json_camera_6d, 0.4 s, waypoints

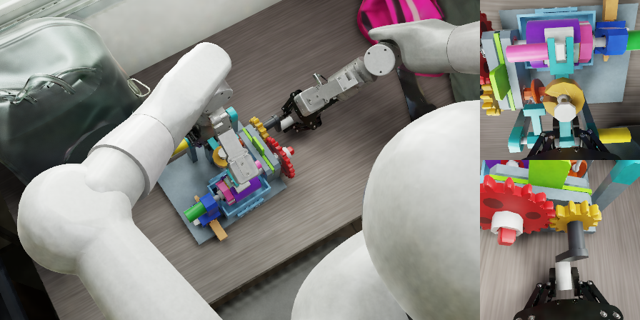R 100 -81 1277, -69 45 57, -54 -84 1, 20. L -59 -41 1174, 0 32 95, -83 53 -18, 16. Camera 1220, 0 -32 -95
{"right": {"position": [0.100, -0.081, 1.277], "rotation": [-0.484, 0.300, -0.822, -0.541, -0.841, 0.012], "gripper": 0.020}, "left": {"position": [-0.059, -0.041, 1.174], "rotation": [0.557, 0.787, -0.266, -0.831, 0.527, -0.178], "gripper": 0.016}}

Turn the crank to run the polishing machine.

{"right": {"position": [0.088, -0.097, 1.279], "rotation": [-0.481, 0.298, -0.825, -0.540, -0.841, 0.010], "gripper": 0.033}, "left": {"position": [-0.060, -0.041, 1.174], "rotation": [0.557, 0.787, -0.266, -0.831, 0.528, -0.176], "gripper": 0.007}}
